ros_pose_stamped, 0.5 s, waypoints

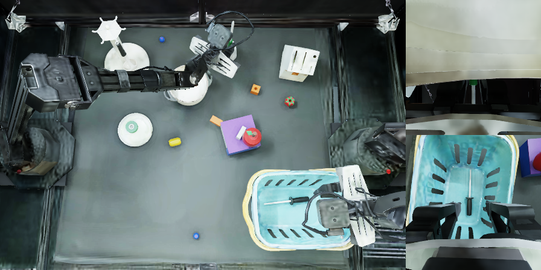R -134 -269 178, 2 40 -92, 99 14 8, 33. L 319 -81 72, 72 -57 -40, 62 79 0, 12. Camera -120 0 850, 21 0 -98, 0 -100 0
right_pose: {position: {x: -0.1336, y: -0.2693, z: 0.1778}, orientation: {x: -0.636, y: -0.744, z: -0.162, w: 0.126}}
right_gripper: {position: 0.0331}
left_pose: {position: {x: 0.3187, y: -0.0809, z: 0.0724}, orientation: {x: 0.273, y: 0.790, z: -0.181, w: 0.518}}
left_gripper: {position: 0.0115}

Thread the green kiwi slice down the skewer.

right_pose: {position: {x: -0.1361, y: -0.2326, z: 0.1838}, orientation: {x: -0.664, y: -0.712, z: -0.188, w: 0.131}}
right_gripper: {position: 0.0466}
left_pose: {position: {x: 0.3184, y: -0.0794, z: 0.0718}, orientation: {x: 0.274, y: 0.790, z: -0.180, w: 0.519}}
left_gripper: {position: 0.0240}
